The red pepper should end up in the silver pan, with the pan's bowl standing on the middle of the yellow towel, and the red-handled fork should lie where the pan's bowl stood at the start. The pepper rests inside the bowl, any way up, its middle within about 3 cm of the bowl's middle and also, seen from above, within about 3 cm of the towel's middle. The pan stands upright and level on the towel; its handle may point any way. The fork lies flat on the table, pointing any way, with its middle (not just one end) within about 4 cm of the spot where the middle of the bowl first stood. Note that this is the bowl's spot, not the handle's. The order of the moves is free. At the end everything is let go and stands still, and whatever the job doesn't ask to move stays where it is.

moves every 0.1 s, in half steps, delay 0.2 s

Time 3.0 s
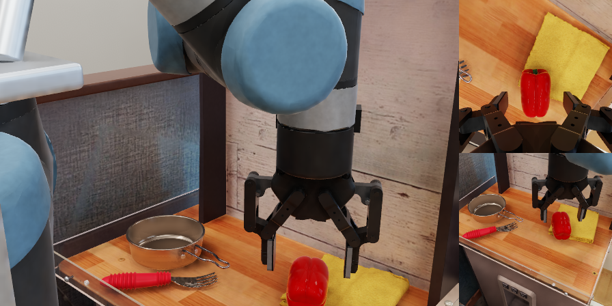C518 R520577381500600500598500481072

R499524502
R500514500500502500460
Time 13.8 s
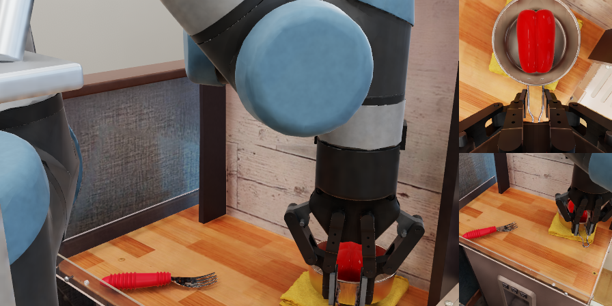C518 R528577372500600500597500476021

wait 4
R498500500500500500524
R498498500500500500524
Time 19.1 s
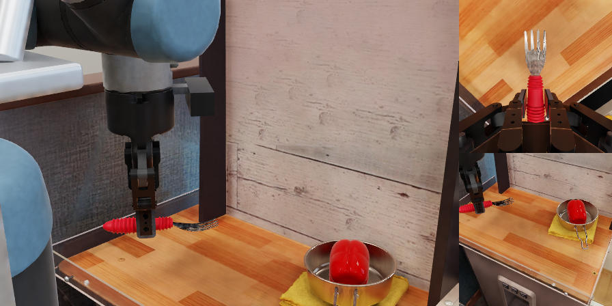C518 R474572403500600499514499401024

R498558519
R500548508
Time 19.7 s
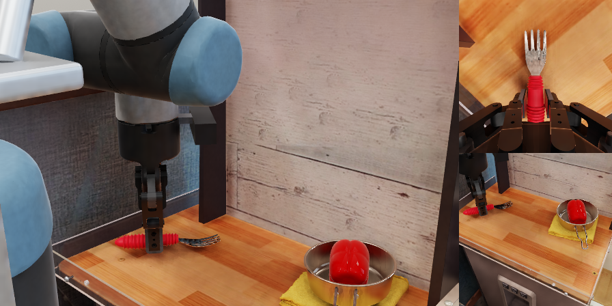C518 R474583413500600499514499401024

hold
hold
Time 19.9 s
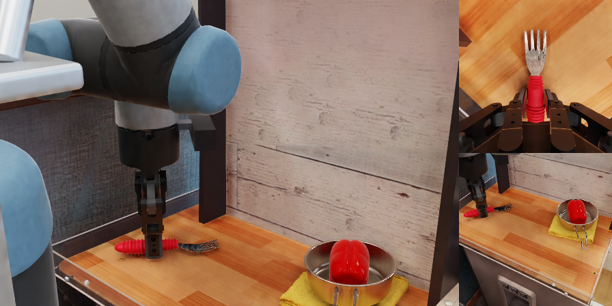C518 R474585412500600499514499401024

R500502500500500500518
R500500500500500500518
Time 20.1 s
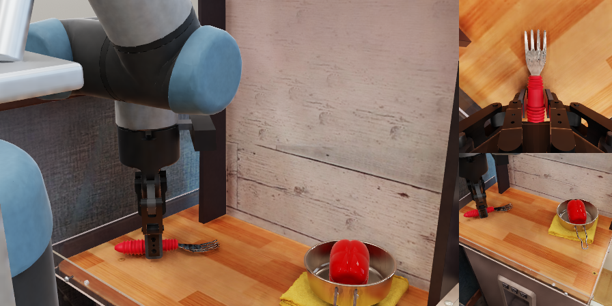C518 R474585412500600499514499401024

R500500500500500500518
R500500500500500500510
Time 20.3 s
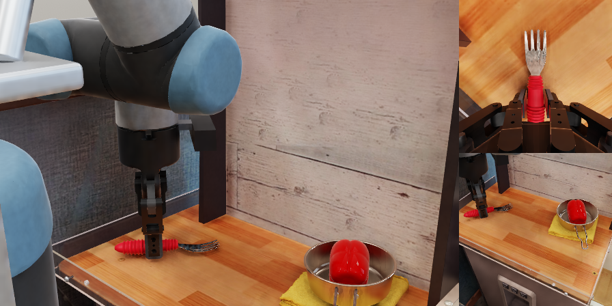C518 R474585412500600499514499401027

R500474500
R500450500
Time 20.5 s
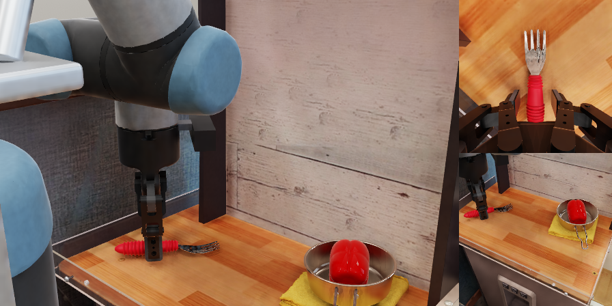C518 R474585412500600499514499401041

R507402494
R512376491
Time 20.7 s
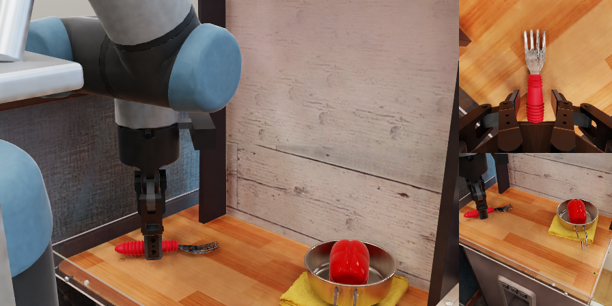C518 R474583412500600499514499401041

R521378485
R522404482
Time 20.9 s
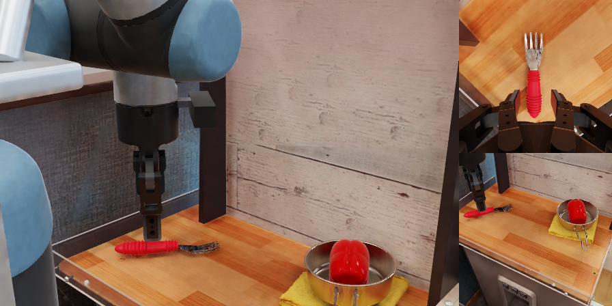C518 R474574412500600499515499401041

R517450486
R509476496
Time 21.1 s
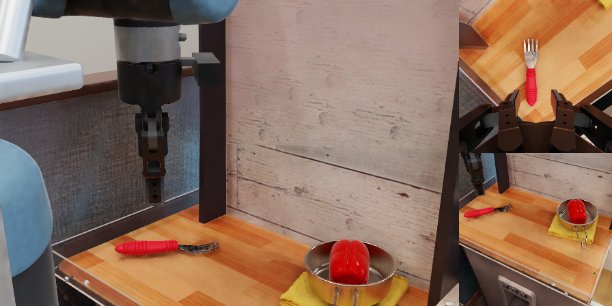C518 R476564410500600499515499401041

hold
hold
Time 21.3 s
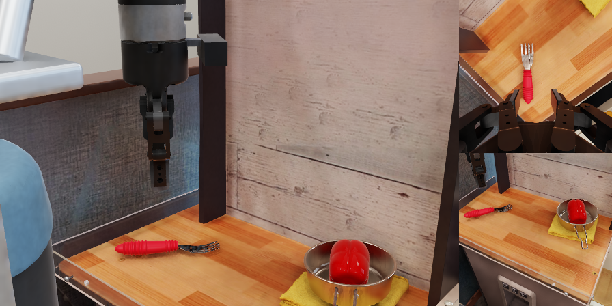C518 R477559409500600499514499401041

hold
hold
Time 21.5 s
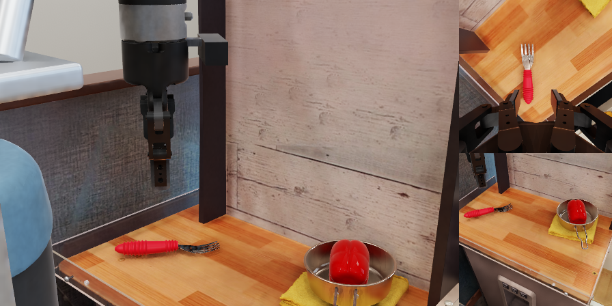C518 R477559409500600499515499401041

hold
hold
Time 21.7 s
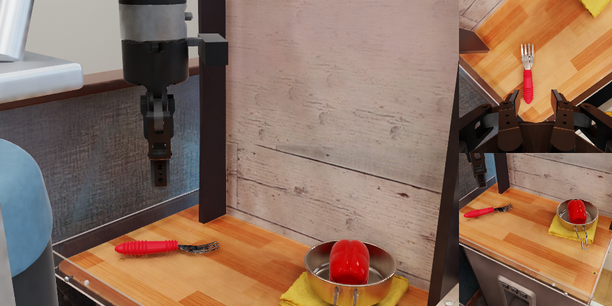C518 R477559409500600499514499401041

hold
hold
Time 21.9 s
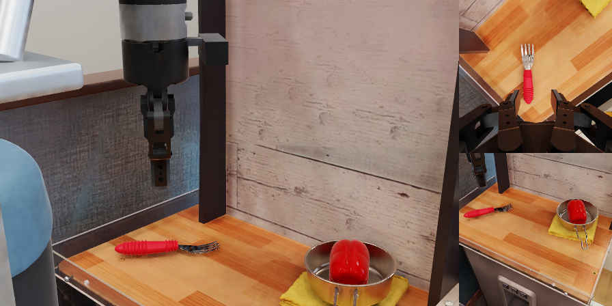C518 R477559409500600499514499401041

hold
hold
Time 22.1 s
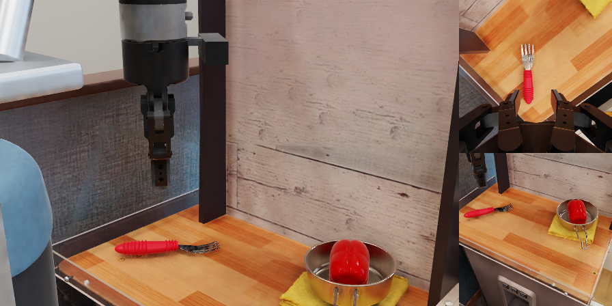C518 R477559409500600499514499401041

hold
hold
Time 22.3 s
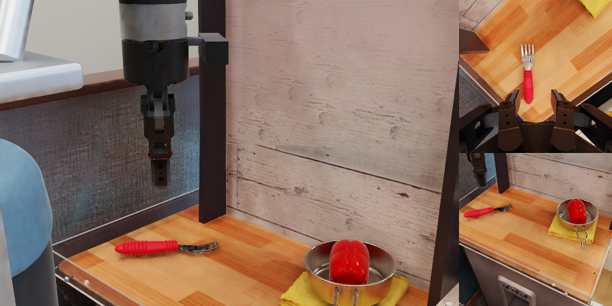C518 R477559409500600499514499401041

hold
hold
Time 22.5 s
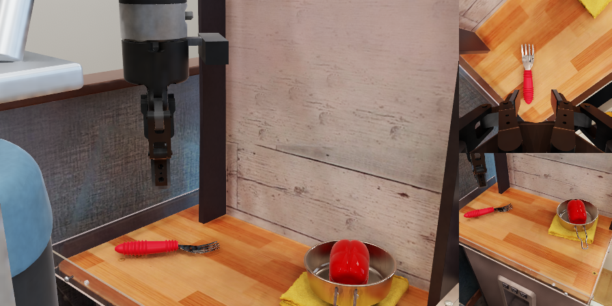C518 R477559409500600499514499401041

done
